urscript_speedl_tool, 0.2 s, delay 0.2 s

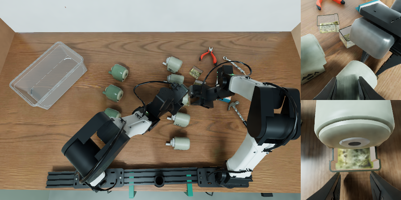R 194 775 284, -64 77 2, 4 0 100, 33. L 121 705 282, 64 52 57, 67 0 -75, 25. Camera 795, -1 94 35, 100 1 0

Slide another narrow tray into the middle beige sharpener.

speedl(in_tool([0.023, -0.001, 0.019, 0.00, -0.01, 0.01]), a=5) # right
rq_move(168) # right
speedl(in_tool([0.000, 0.000, 0.000, 0.00, 0.00, 0.00]), a=5) # left
rq_move(187) # left
